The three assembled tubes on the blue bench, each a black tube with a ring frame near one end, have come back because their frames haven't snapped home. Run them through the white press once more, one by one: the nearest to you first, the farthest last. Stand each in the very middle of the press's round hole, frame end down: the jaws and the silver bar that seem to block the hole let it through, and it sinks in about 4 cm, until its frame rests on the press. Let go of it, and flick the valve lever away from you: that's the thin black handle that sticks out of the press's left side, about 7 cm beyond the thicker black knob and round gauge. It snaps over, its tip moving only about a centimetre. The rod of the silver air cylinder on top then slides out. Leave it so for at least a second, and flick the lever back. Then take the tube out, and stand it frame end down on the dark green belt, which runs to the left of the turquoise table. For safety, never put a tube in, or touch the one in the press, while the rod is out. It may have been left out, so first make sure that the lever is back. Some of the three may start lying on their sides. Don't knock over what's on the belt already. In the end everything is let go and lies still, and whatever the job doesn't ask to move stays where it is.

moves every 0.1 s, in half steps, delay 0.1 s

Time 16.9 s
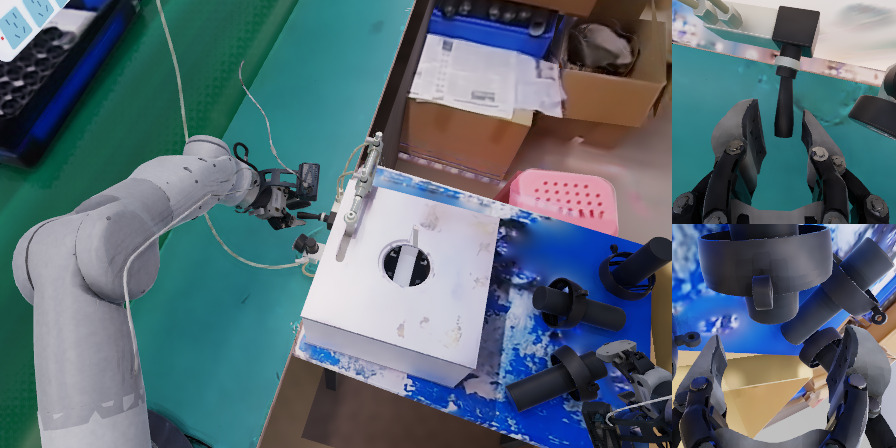C559 R618700295489582556464444575084e632643180 L485703374563577510495517401030e435608303

R455490453505508501500
R445502463504506502500
R448506476504504500500
R452510487502504499500
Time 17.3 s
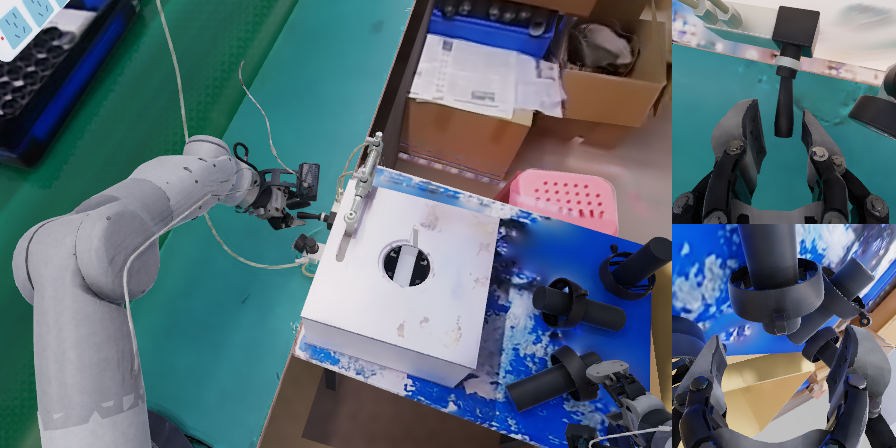C559 R609699288492580560468441574084e629637173 L485703374563577510495517401030e435608303

R459512494
R465510500
R468510501500500500500
R475512501
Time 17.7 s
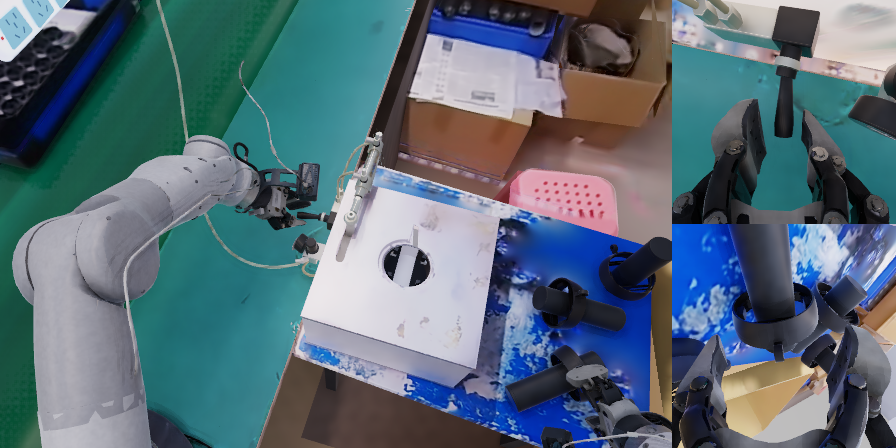C559 R602700287494579561469441575084e630639174 L485703374563577510495517401030e435608303

R478512502497500499500
R482510504
R483508506497500499500
R486508504
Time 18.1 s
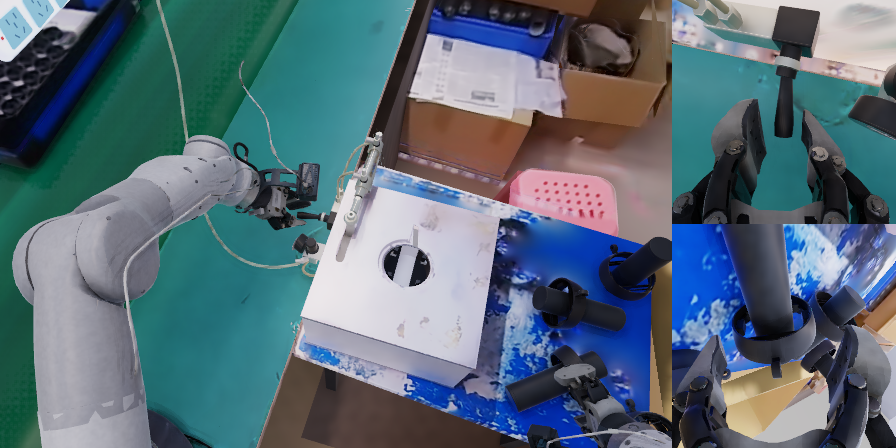C559 R599702288495580559469442576084e631641177 L485703374563577510495517401030e435608303

R484506505497500499500
R486508504496500498500
R485508507
R490504504
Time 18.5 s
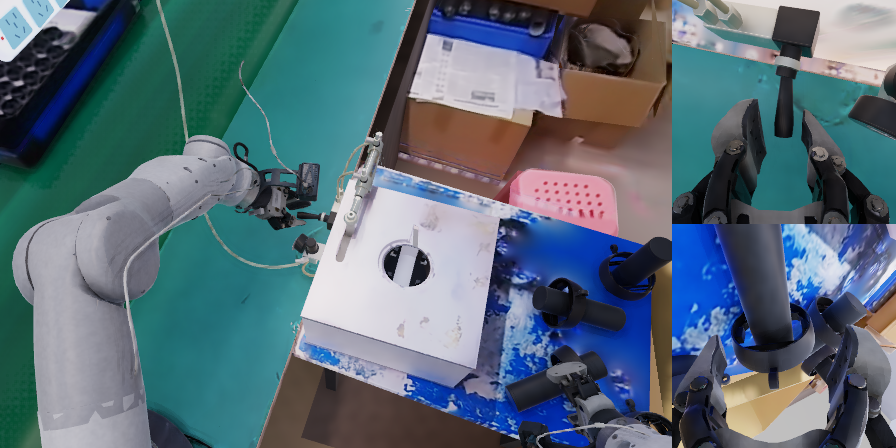C559 R597703289497581558469444576084e632643180 L485703374563577510495517401030e435608303

R495504499
hold
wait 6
R492508502493500493500
R483518503486500488500
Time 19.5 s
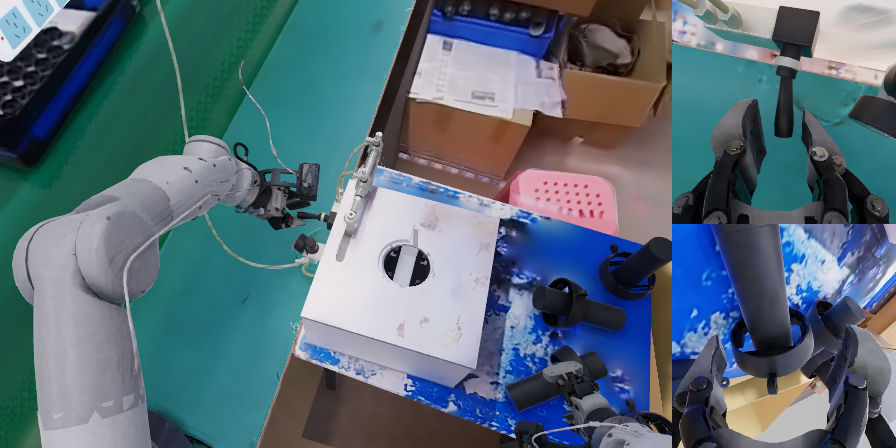C559 R597705289499583556468447578084e632645183 L485703374563577510495517401030e435608303

R479520504483496487500
R489522502479496485500
R501528506481496484500
R510538513481496484500e508468575
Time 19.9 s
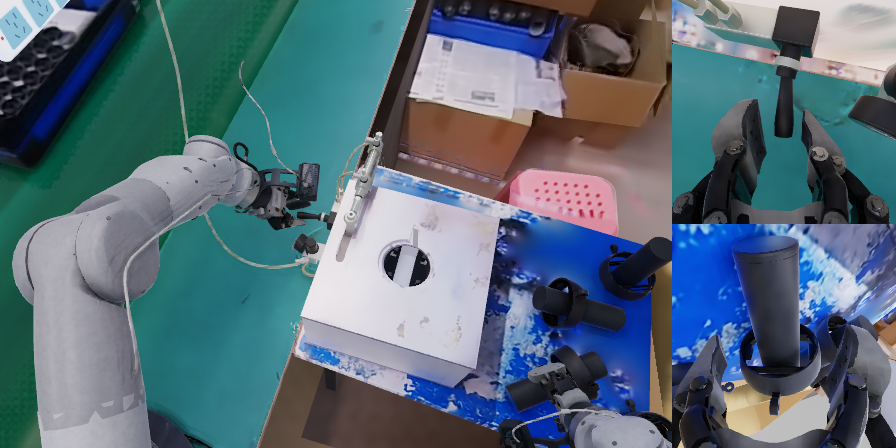C559 R592710289503588547464457583084e634648194 L485703374563577510495517401030e435608303

R517548520487498487500e504476563
R516548526496500493500
R507542519
R504536514
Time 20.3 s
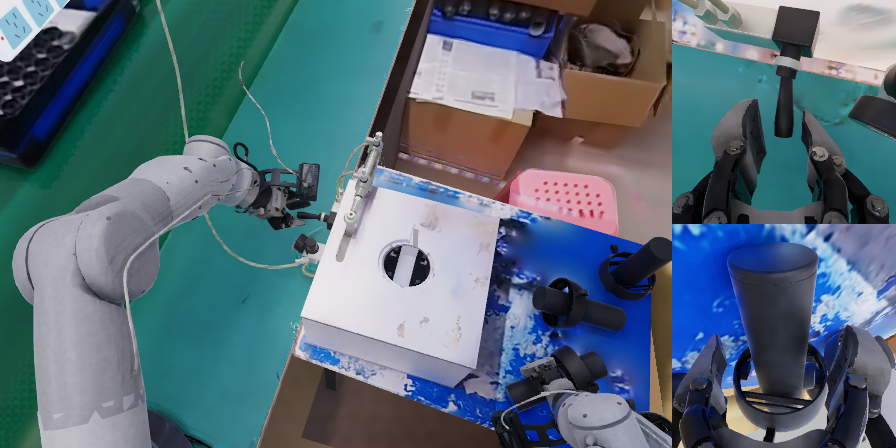C559 R595719293508590542460464585084e634645203 L485703374563577510495517401030e435608303

R502520508500500500460
R501508502500500500460
R500500500500498500460
R500500500500498500460
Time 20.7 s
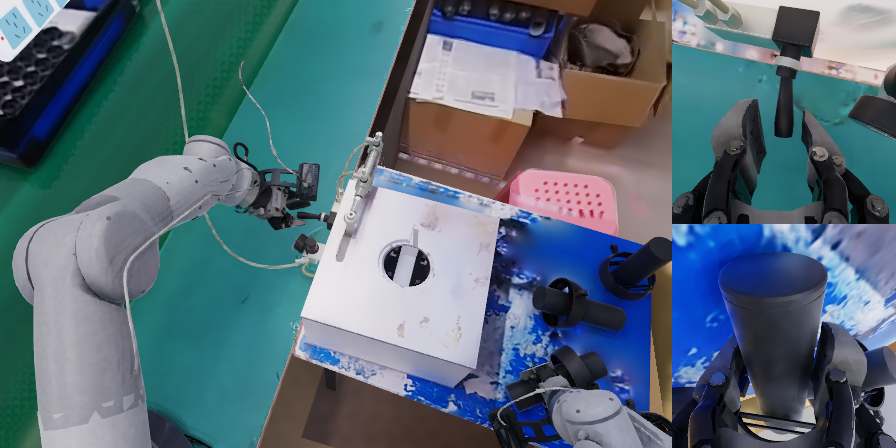C559 R595721294508590542460464584052e634646205 L485703374563577510495517401030e435608303

R500500500500500500460
R500500500500500500460
R500500500500500500460
R500478500499502503490
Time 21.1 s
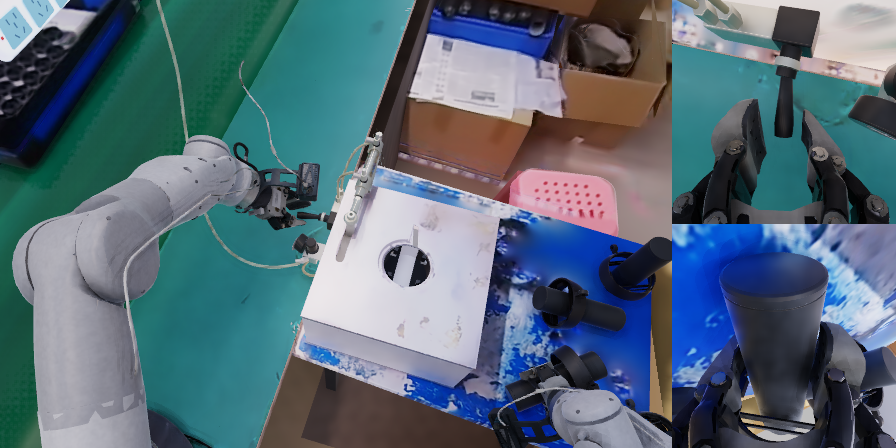C559 R595721294508590542460464584052e634646204 L485703374563577510495517401030e435608303

R499456498500504504490
R488428512505508516490
R478412521508514528490e501472483
R470404535506514534490e500468496
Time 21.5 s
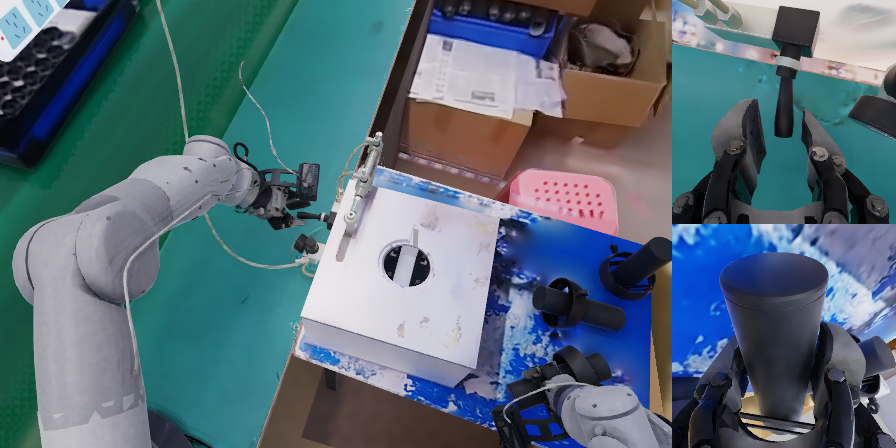C559 R591711294498591541470461587052e635643203 L485703374563577510495517401030e435608303

R467402541505512535490
R460404550503508536490
R457404552503506536490
R456406550500506535490
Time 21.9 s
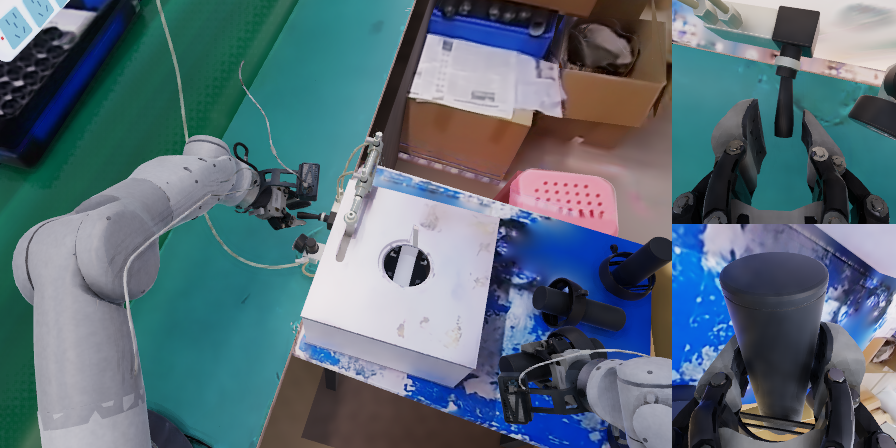C559 R582694301476588541488456589052e634638206 L485703374563577510495517401030e435608303

R454408551499506536490
R452410552500506538490
R452412552500506538490
R455422546499504533490e490464534
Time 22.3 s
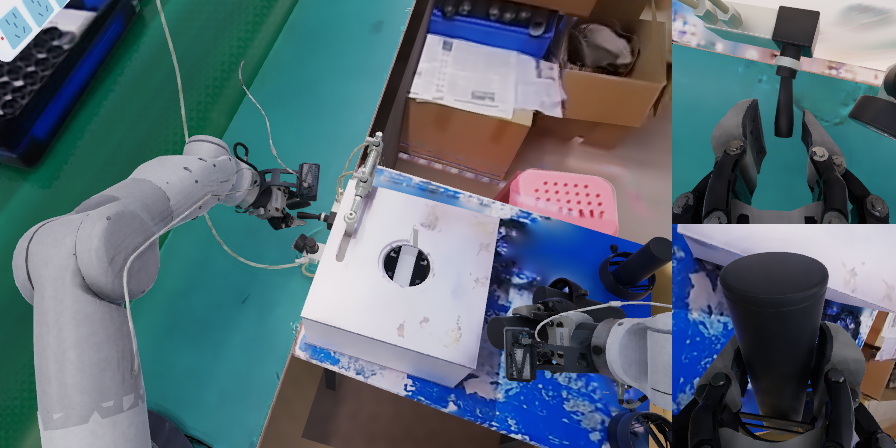C559 R572677310454580540504457590052e633633213 L485703374563577510495517401030e435608303

R459432541500504531490e488466531
R463442539499504529490
R460446538499504529490
R455450537499504529490
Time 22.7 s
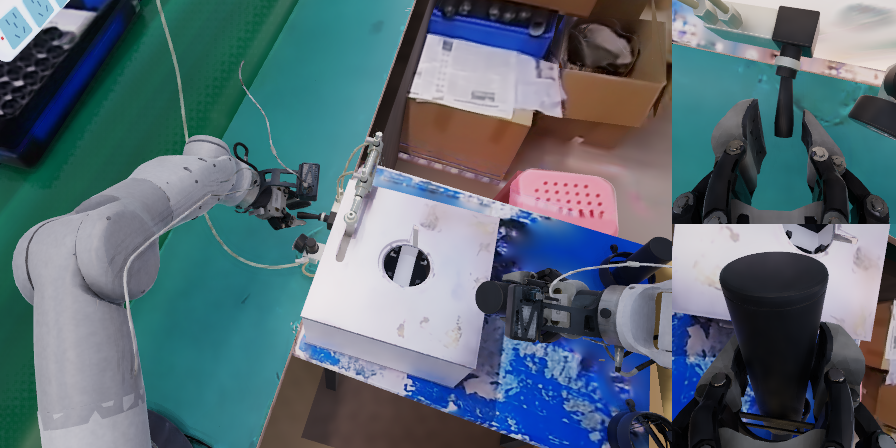C559 R563665317439568540515461591052e631629219 L485703374563577510495517401030e435608303

R452456536497502530490
R448460538498502532490
R447462539498504532490
R443466537496504533490
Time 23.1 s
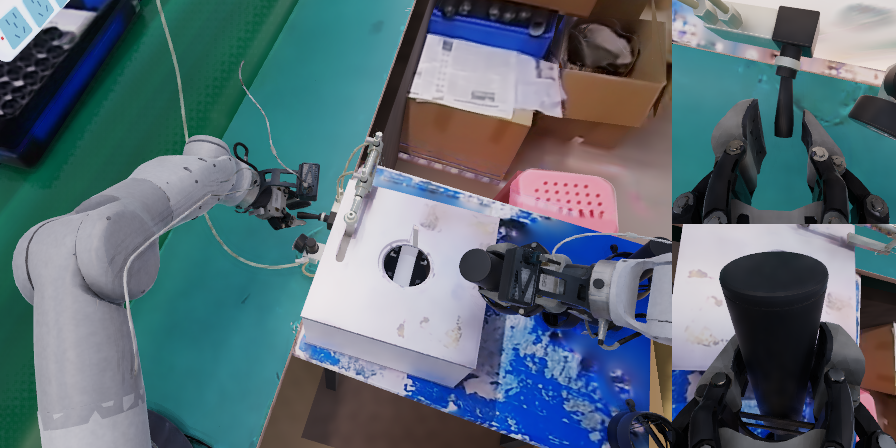C559 R553657325426554540526467591052e629628226 L485703374563577510495517401030e435608303

R441468538498504534490
R441472538498504534490
R441474538496504535490
R442478535497504537490
